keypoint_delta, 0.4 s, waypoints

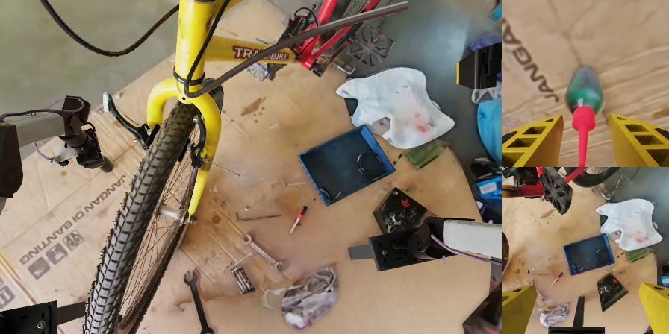R 451 404 328, -10 88 47, 98 0 20, 94. L -423 959 345, 1 100 -2, -40 2 92, 42. Camera 1061, 8 94 32, 100 -9 0

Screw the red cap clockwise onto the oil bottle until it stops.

R500500500 L499500497513500473489501528
